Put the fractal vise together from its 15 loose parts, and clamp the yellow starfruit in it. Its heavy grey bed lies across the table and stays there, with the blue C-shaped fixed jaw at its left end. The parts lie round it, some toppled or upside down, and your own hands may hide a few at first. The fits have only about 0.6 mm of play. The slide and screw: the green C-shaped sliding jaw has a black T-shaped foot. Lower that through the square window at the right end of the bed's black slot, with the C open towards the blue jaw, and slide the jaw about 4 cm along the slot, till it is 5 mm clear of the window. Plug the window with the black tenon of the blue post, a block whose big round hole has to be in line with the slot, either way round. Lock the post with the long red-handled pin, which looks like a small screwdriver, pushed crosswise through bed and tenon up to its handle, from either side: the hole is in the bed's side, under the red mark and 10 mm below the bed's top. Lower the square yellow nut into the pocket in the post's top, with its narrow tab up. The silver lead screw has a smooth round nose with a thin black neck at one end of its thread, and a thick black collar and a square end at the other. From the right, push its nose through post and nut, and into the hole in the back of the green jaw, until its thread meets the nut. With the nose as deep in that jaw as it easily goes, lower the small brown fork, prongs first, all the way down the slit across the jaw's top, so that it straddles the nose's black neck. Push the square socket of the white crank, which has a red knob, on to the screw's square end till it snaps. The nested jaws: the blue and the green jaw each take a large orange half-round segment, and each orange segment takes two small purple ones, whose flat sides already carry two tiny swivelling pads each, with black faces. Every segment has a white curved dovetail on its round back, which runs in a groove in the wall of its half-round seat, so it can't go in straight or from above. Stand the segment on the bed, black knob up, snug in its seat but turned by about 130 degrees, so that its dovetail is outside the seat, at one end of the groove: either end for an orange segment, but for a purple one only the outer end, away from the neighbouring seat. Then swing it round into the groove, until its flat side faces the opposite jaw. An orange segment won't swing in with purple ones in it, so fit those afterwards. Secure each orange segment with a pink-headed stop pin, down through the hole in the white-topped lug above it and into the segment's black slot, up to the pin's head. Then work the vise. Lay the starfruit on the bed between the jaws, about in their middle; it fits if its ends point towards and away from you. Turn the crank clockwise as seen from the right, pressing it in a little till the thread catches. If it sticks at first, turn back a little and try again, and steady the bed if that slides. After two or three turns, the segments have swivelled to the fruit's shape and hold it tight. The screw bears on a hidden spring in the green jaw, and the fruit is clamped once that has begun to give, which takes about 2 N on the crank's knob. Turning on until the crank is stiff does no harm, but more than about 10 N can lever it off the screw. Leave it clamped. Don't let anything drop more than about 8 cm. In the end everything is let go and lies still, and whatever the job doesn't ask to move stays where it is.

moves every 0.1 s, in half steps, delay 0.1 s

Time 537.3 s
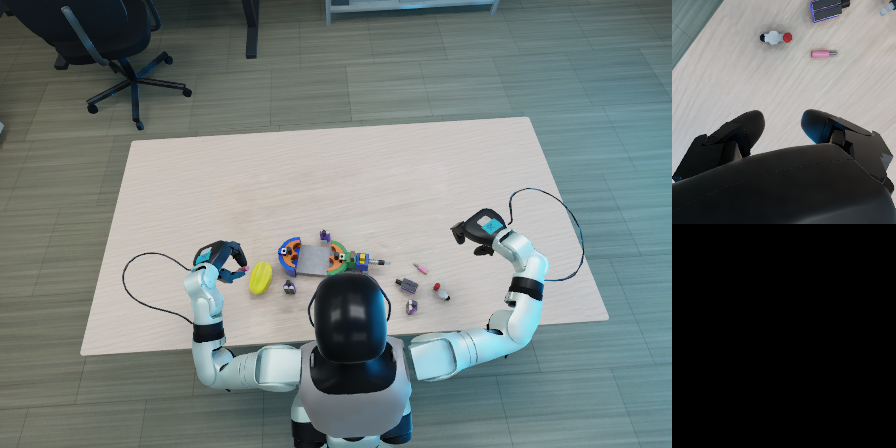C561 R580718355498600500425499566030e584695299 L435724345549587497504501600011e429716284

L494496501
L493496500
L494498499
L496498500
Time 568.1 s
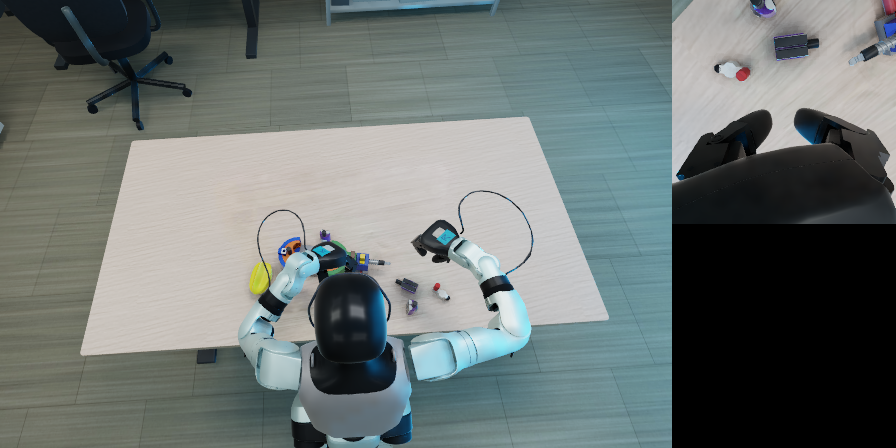C561 R559734356499600499419499558019e584696300 L499739340526586457586500552026e447725306

R531482516502516499500 L543562497502520499505
R526486512501514497500 L543570497502518499505
R522488510501510497500 L536570497502516499505
R516492507502508499500 L527562498502512499505
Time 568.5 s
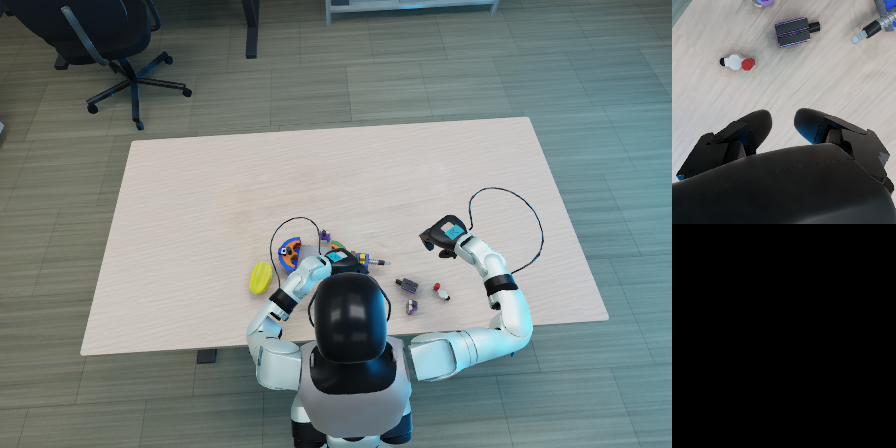C561 R563732358498600499424499565019e584695300 L505750340522586454590500543026e452726307

R513494506 L521552499502510499505
R512494504 L518538498502508499505
R512496504 L518530498502508499505
R510496505 L517520497503508498505
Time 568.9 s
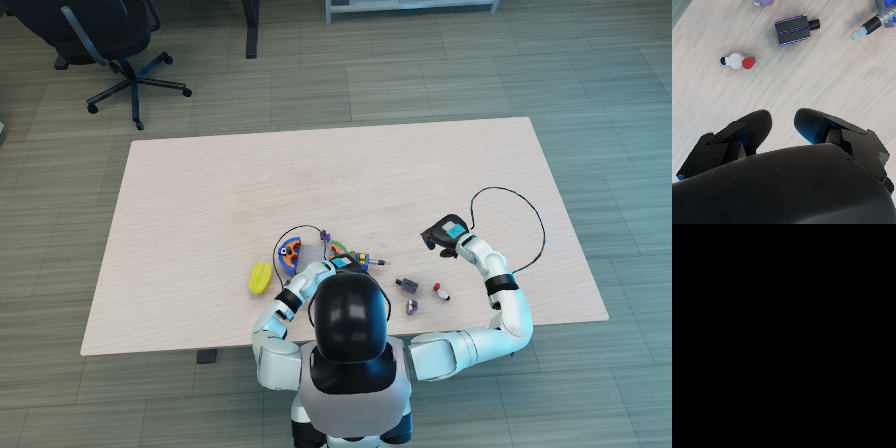C561 R564731358498600499425499566019e584695300 L507760340520586453592500540026e454727307

R508498502 L516514499503506498505
R506498501 L515510498502506496505
R503498501 L514510500501504497505
L513510499501504497505
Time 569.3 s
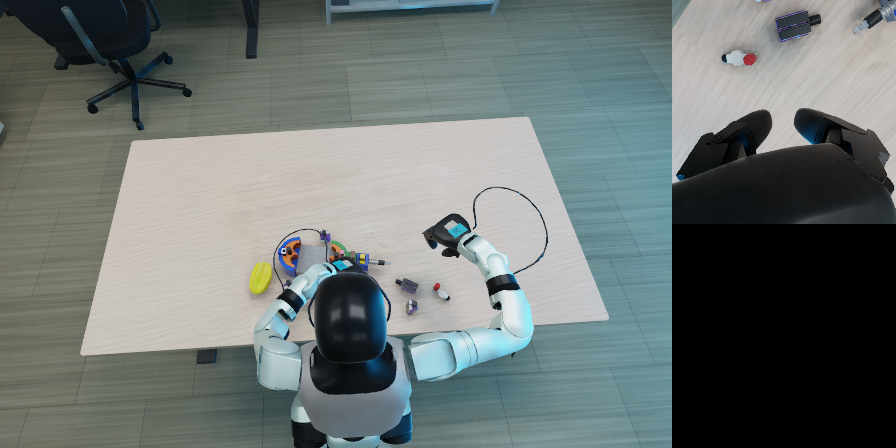C561 R565731359498600500426499567019e584695300 L507764340520586453592500539026e456727308

L513512499502504499505
L513510499502506499505
L513502499502506499505
L513496499502504496505
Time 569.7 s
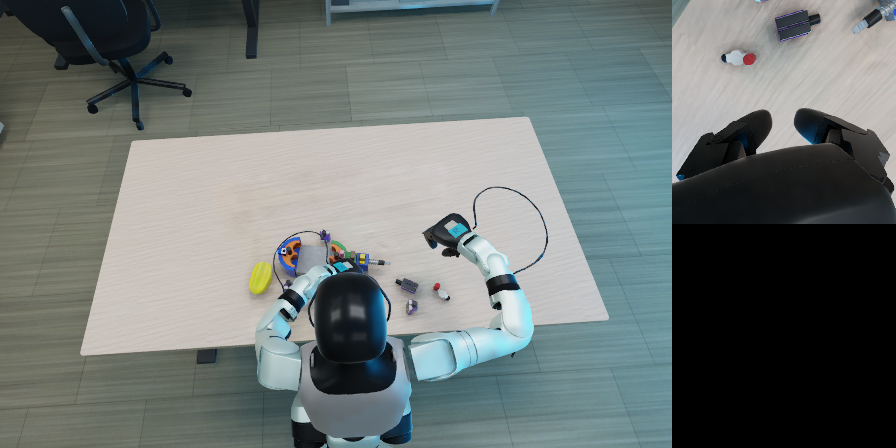C561 R565731359498600500426499567019e584695300 L508767340519586453592501539026e457728308

L513494499502504496505
L513494499502504496505
L513494499501504497505
L512494500502502499505
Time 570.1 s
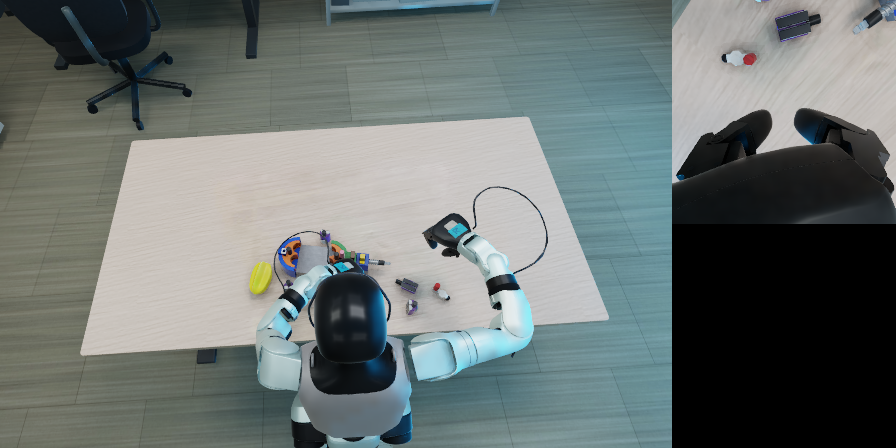C561 R565731359498600500426499567019e584695300 L508767339519586453593500538026e457728308

L507496500502502499505
L504498500500500500505
L502500499500500500505
L500498500500500500505
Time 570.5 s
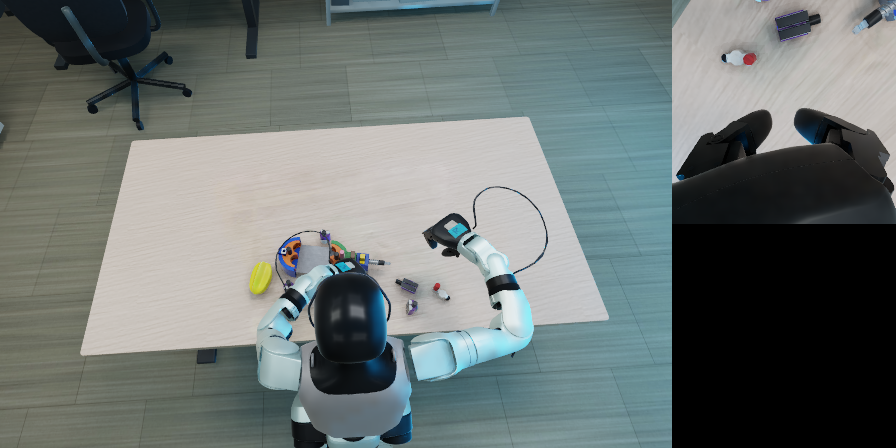C561 R565731359499600500426499567019e584695300 L509766339519586454593499537026e457728308

L500500500500500500505
L500500500500500500505
L498500501500500500505
L498500501500500500505
L499506498500498500505
L500510496500494500505
L502516492500492500505
L504518491502494499505
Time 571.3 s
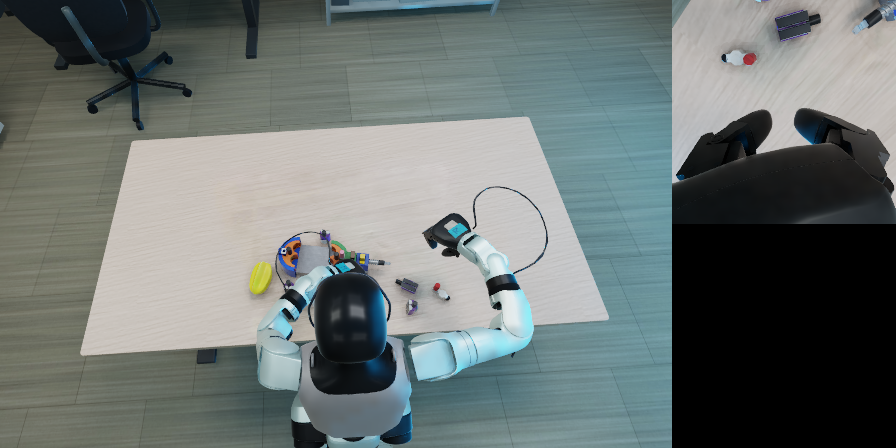C561 R565731359499600500426499567019e584695300 L509767339520586454592500539026e457728308

L504518491503496501505
L504516491501496502505
L504514491500498500505
L505514492500500500505
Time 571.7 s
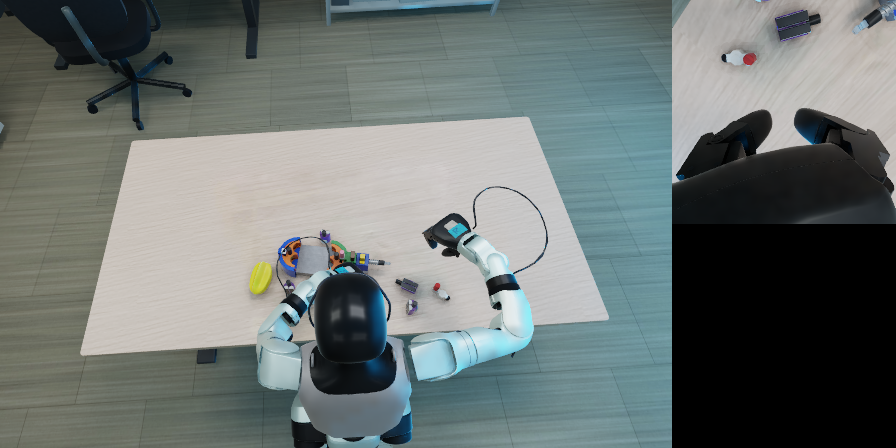C561 R565731359499600500426499567019e584695300 L510770338521587455591500542026e458729306

L504514491500500500505
L502512492500500500505
L503508493499500498505
L501506494499500498472
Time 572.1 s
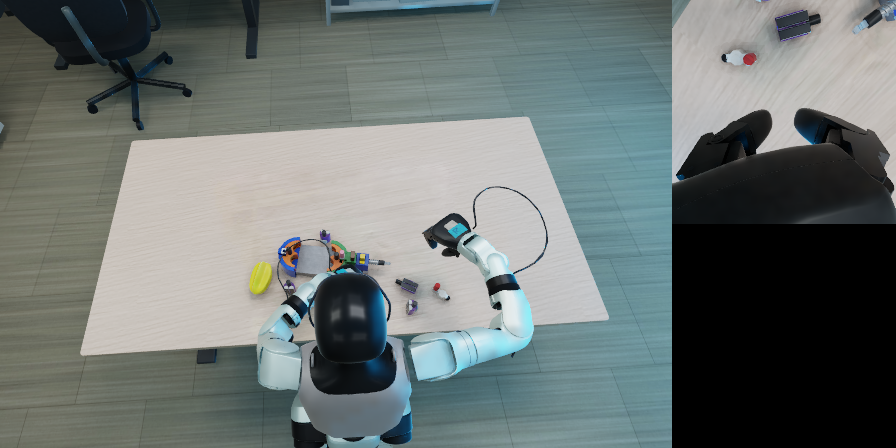C561 R565731359499600500426499567019e584695300 L510771337521587455591499542026e458730306

L501506494500500500472
L501504494500500500482
L501504494500500500492
L500502496500500500492
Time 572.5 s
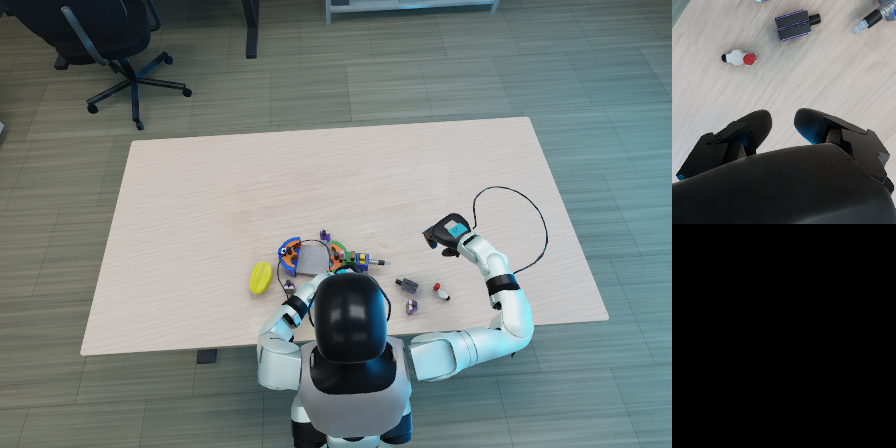C561 R565731359499600500426499567019e584695300 L510772337522587456591499542012e458730305

L500504496500500500492
L500502496
hold
hold
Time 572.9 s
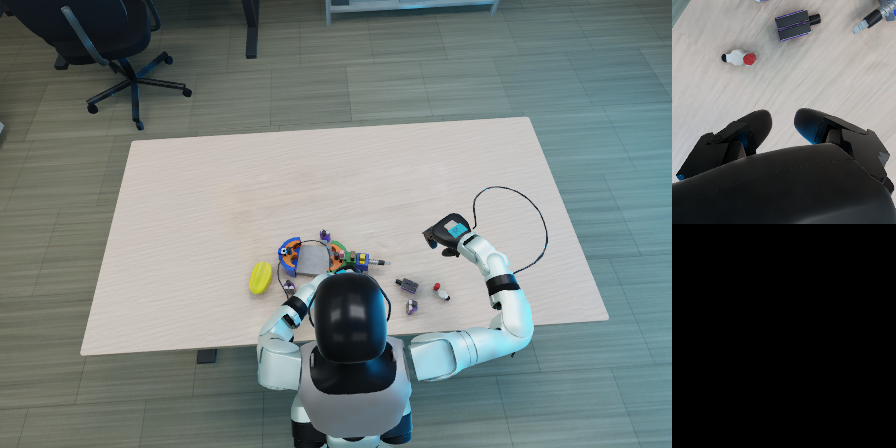C561 R565731359499600500426499567019e584695300 L511772337522587456591498542012e458730305

hold
hold
L500492500
L500484500
L500448500
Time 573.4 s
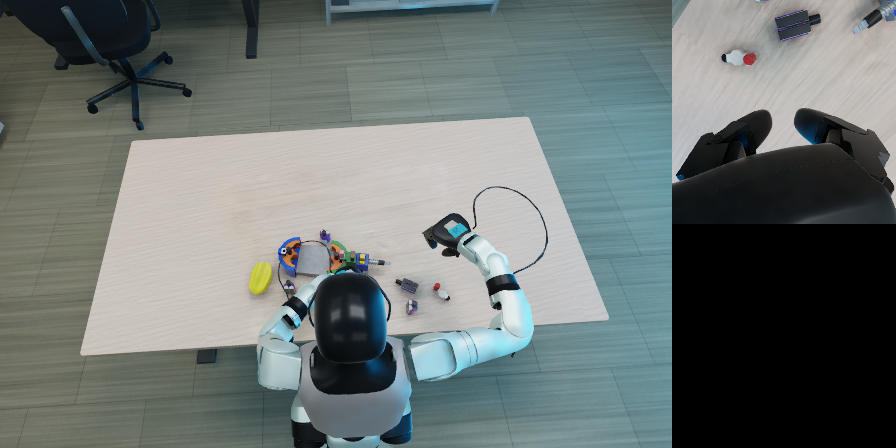C561 R565731359499600500426499567019e584695300 L511771336521587455591499542012e458730305

L499416506
L498382508504496500492
L495368510506496501492
L484374517511490510492
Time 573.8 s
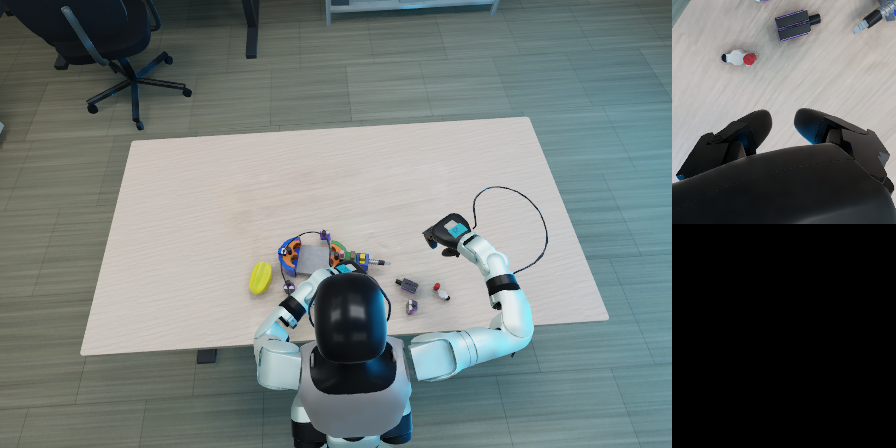C561 R565731359499600500426499567019e584695300 L510758336519588456591502542012e455729305

L474388523515486517492
L463422528521482522492
L454448533524478527492
L454468536525478529492
